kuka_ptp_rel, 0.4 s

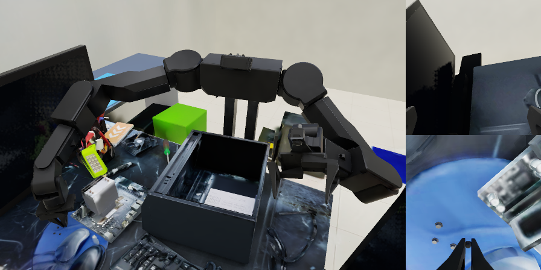R joints -71 56 96 -57 101 -28 -58, 595 -457 29, 6 4 -100, -54 84 0, 5. L joints 39 -43 -38 136 11 36 -81, 539 217 333, 96 -2 -28, -10 -95 -29, 99. Torso joints 40. Base. Camera 959 139 744, -78 -26 -56, -31 95 0

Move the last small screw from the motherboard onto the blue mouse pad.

R: PTP_REL {A1 0.21, A2 -0.16, A3 0.01, A4 0.25, A5 0.15, A6 -0.07, A7 0.49}
R: GRIP(20.1)
